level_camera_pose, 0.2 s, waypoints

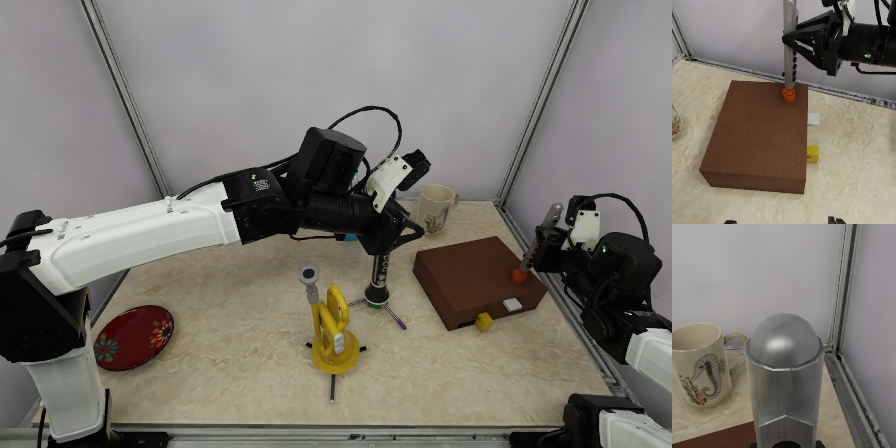R 426 430 492, 6 10 99, 100 0 -6, 21. L 116 327 393, 85 42 32, 35 0 -94, 35. Camera 659, 0 64 77, 100 0 0
R607607373506510599600500494021 L529582348585542532535500406035

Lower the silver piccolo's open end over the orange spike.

R607611374506511599600500494011 L529582348584543532535500406036
